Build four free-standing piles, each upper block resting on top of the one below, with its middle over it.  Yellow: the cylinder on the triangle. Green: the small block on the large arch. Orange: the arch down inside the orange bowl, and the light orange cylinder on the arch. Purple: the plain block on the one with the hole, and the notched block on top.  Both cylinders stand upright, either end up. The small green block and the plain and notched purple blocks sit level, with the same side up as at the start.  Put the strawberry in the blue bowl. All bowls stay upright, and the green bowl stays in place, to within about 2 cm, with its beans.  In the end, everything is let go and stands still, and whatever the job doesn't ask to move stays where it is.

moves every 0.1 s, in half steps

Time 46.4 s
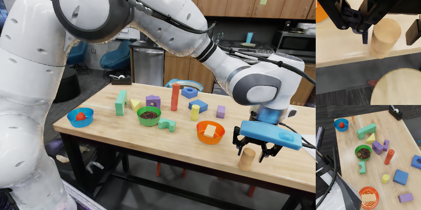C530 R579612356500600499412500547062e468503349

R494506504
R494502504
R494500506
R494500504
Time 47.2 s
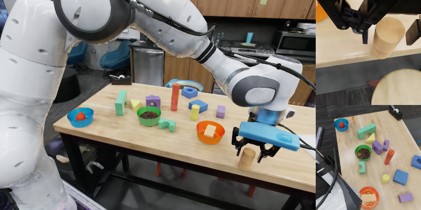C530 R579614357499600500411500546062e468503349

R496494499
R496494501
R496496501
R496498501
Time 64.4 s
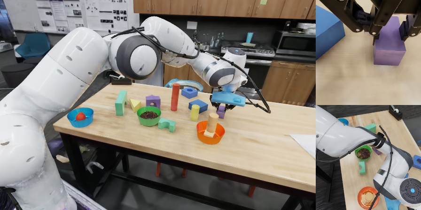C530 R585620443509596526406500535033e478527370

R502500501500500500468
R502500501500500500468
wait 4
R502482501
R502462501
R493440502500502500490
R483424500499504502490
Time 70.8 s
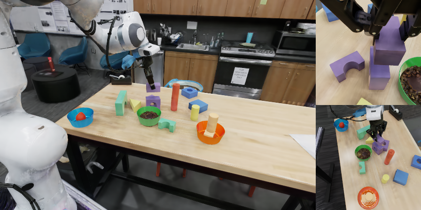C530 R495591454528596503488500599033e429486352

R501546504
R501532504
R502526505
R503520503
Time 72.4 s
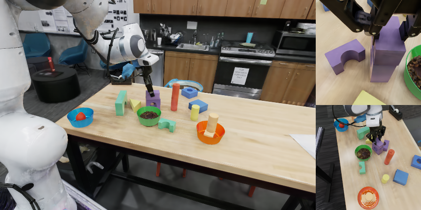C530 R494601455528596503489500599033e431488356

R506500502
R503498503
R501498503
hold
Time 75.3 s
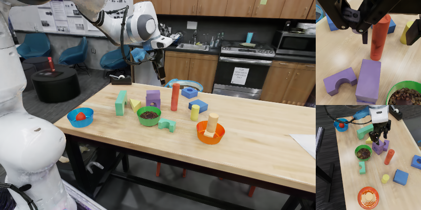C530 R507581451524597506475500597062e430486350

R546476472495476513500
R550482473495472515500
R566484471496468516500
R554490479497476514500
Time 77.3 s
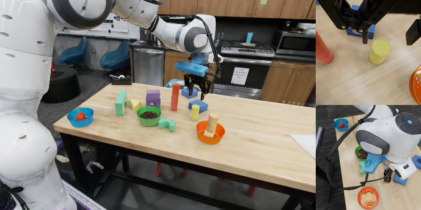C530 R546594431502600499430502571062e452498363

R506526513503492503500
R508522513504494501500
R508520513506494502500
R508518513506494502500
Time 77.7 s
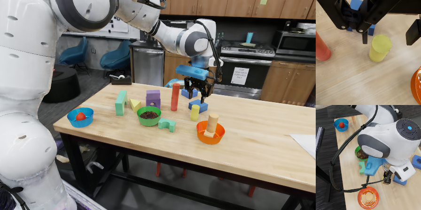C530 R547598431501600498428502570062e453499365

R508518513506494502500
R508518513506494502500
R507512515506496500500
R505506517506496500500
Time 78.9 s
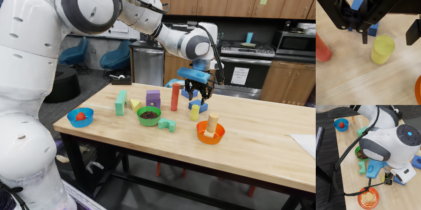C530 R548601433499600500426499568062e454501366

hold
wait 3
R499518497
R499534497
R499546497
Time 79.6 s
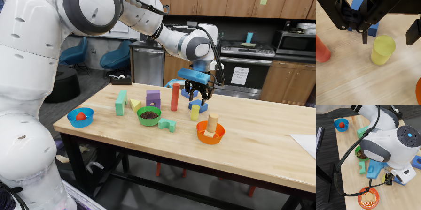C530 R548602433500600500426500568062e455501366

R497548497
R495542496
R493532495
R491524497
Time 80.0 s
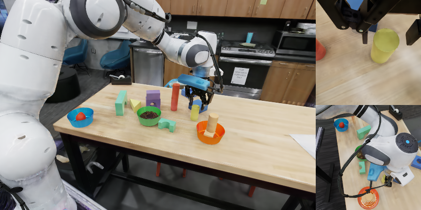C530 R549609433500600500426500568062e457504368

R491522497
R491520495
R489522494
R489518494
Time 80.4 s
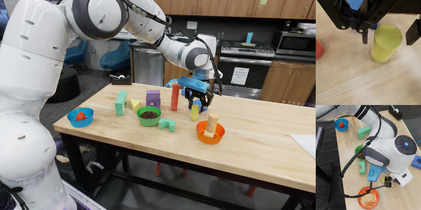C530 R549612434500600500426500568062e457505369

R489512494
R491506495
R491502495
R491502495
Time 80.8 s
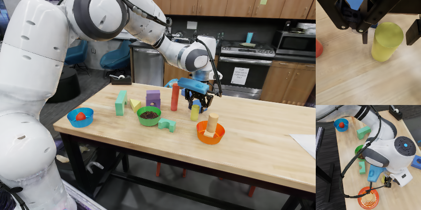C530 R549613433500600500426500568062e457505369

R491502495
R491500495
R493496495
R492494497
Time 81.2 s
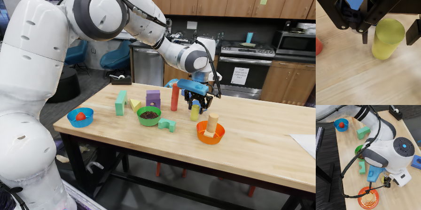C530 R548614433500600500426500568062e458505369

R494492498
R494492498
R497494497
hold
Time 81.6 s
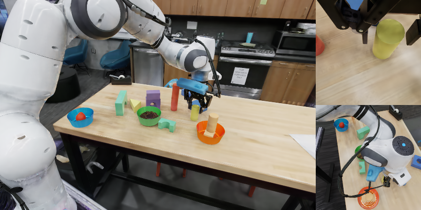C530 R548613433500600500426499568062e457504368

hold
hold
hold
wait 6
R504502501501500498460
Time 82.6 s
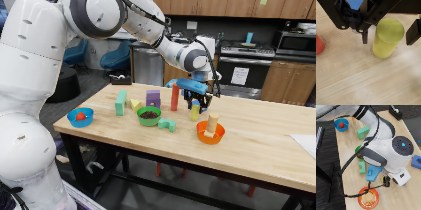C530 R547613433499600500426499568061e457504368

R504502501501500498460
R502502501500500500460
R500502500500500500460
R500502500500500500460
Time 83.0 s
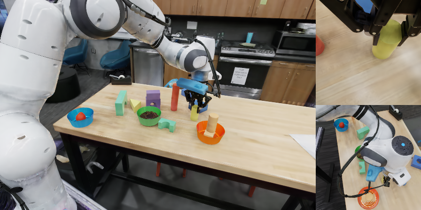C530 R548613433500600501426499568032e457504368

R500502500500500500468
R500502500500500500468
R500502500500500500468
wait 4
R500482500
R498464499
R486444497500498500490
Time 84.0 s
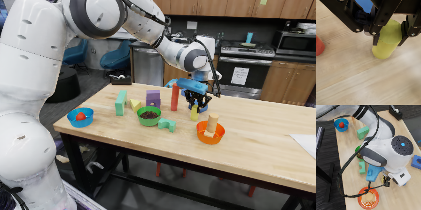C530 R548612433500600501426499568032e456503367

R474428495498494499490
R436410488497482501490
R402400482495472502490
R410420478495478502490
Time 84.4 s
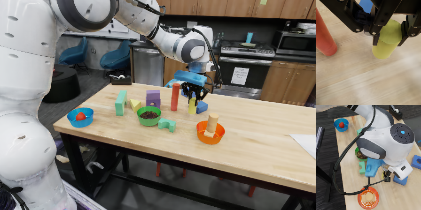C530 R542602434501600502421499561032e452499364

R432446477496486501490
R459472477496494501490
R478490477495496502490
R487496483
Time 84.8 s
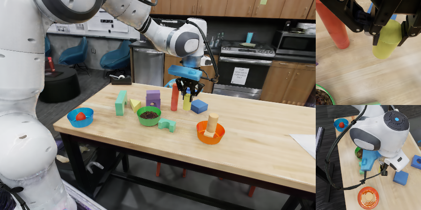C530 R537597433500600502419499558032e447494360

R492494487
R493492489
R496490492
R498490495
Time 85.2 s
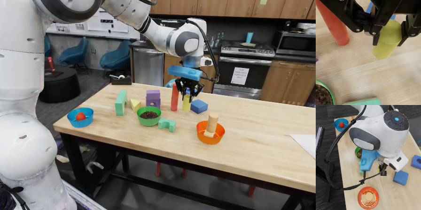C530 R536597431499600501418499558032e447494360

R498494499
hold
hold
hold
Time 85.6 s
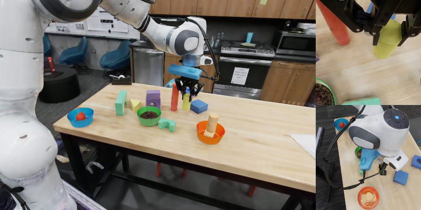C530 R536596431499600500418499557032e446494359

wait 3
R482478508500496500490
R464454517500490500490
R441440528501482498490
R425434532501478498490
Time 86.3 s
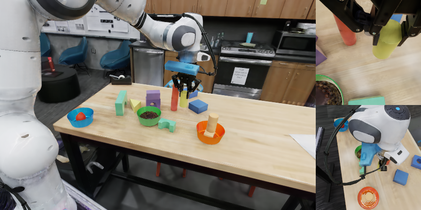C530 R531592434500600500416500554032e444492358

R416438533501474498490
R413450530502474501490
R411458528502472501490
R413462528502472501490
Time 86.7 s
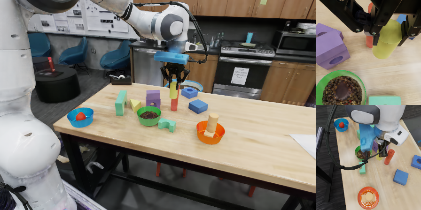C530 R518584440500600500410500543032e438489355

R434472519500478500490
R433474521500478500490
R431474522500478500490
R422470527500474500490
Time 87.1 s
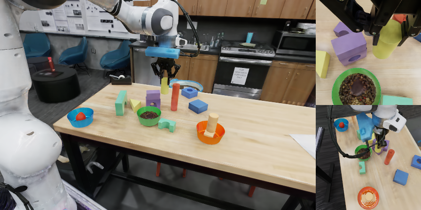C530 R508580444500600500406500533032e435487353

R437474522500480500490
R432474522502478501490
R429476525502478501490
R420476528502474501490
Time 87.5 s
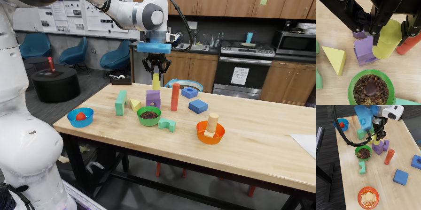C530 R498577448499600500403499523032e432486351

R434480523501480498490
R432484524501478498490
R428486527501478498490
R419488530500474500490
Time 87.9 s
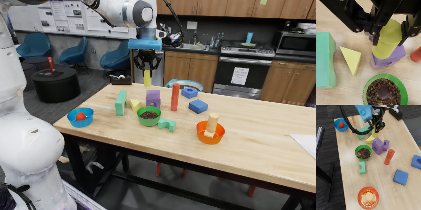C530 R487575453500600500401500513032e429486350

R436490524500480500490
R436506524502478501490
R436522524502476501490
R441530523502478501490
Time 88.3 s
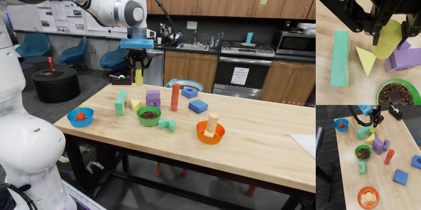C530 R476576456499600499400499503032e427485350

R453540524503482499490
R471548521505488498490
R489554519505492498490
R498558516505496498490
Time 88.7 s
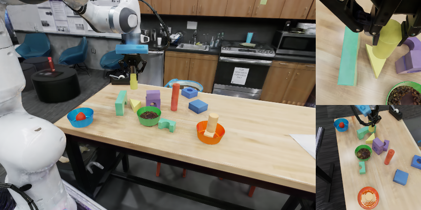C530 R470582457499600498400499498032e426485351

R505564517504496499490
R505570517
R506570519
R506566519
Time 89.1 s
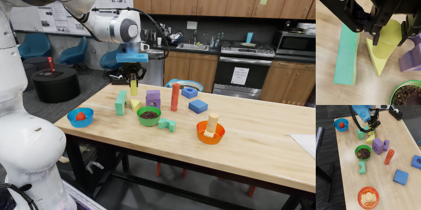C530 R470591457499600498400499497032e427486353

R506556519
R507544517505498498490
R507534517505498498490
R507528517505498498490
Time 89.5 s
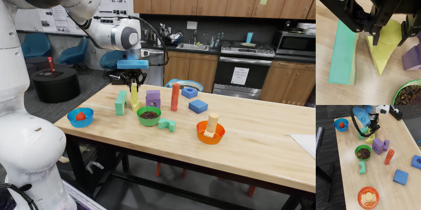C530 R470598457499600498400499497032e429487355

R506526519
R506526519
R506526519
R504526518
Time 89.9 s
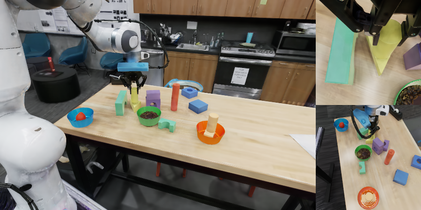C530 R470600457499600498400499497032e429488356

R504522518
R504516518
R504510518
R504506518
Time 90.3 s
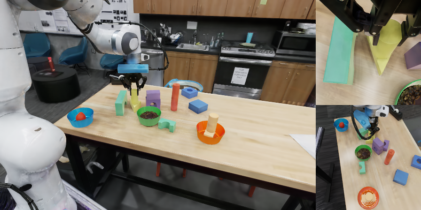C530 R470602457499600498400499496032e429488357

R504506518
R505506515
R505504510
R504502506
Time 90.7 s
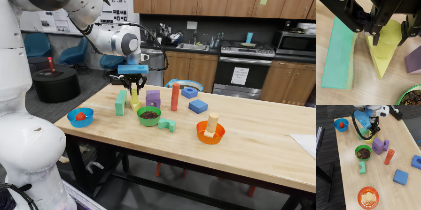C530 R470603459500600500400500496032e430488358

R505500504
R506498502
R504498501
hold
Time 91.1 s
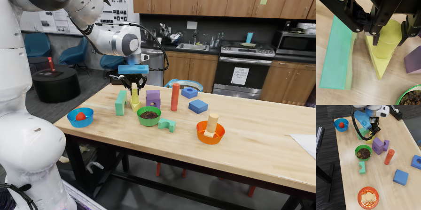C530 R471603459500600500400500496032e430488358

hold
hold
hold
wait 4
R499500497499500502521
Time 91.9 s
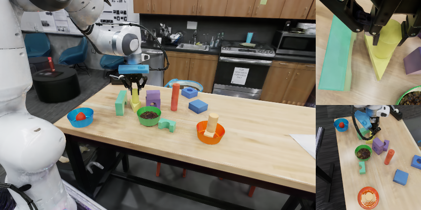C530 R471603459500600500400500496032e430488358

R499500497499500502521
R499500497499500502521
R499500497499500502515
R498500499499500502506
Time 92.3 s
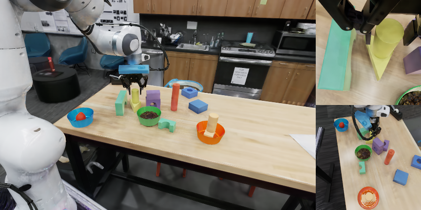C530 R471603459500600500400500496054e430488358

hold
hold
hold
hold
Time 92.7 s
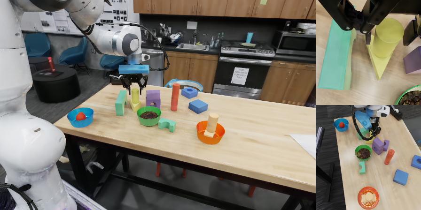C530 R471603459500600500400500496054e430488358

hold
hold
hold
R500480500
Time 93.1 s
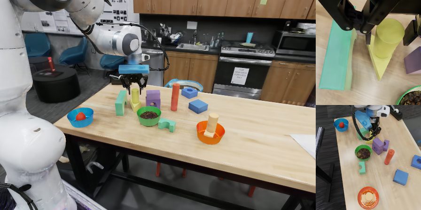C530 R471603459499600500400499496054e430488358

R500460500
R500440500
R501428498
R502422494503498499500
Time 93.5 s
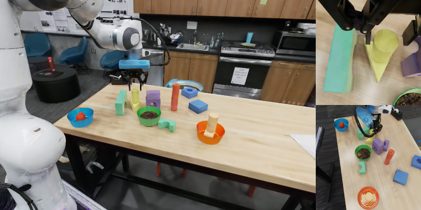C530 R472596460499600500400499496054e430488357

R503420492503494499500
R533420508501480498500
R562418522501468498500
R580458533501464498500
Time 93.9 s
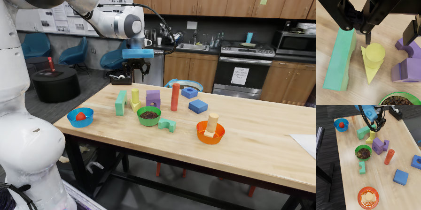C530 R476584462499600500401499485054e430488356

R586502539500466500500
R584544543498468499500
R563552538497476501500
R558562540498476499500
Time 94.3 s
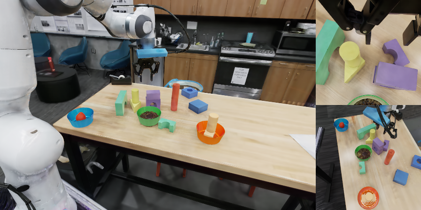C530 R487588465499600499405498470054e435491362

R555564541501476498500
R559564543503474497500
R552556538503478497500
R544554531503482497500
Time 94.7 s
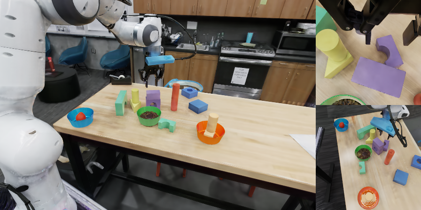C530 R493596469498600498408497460054e440496368

R533550527504486495500
R525546524504488495500
R520540520504490495500
R519532518504492495500
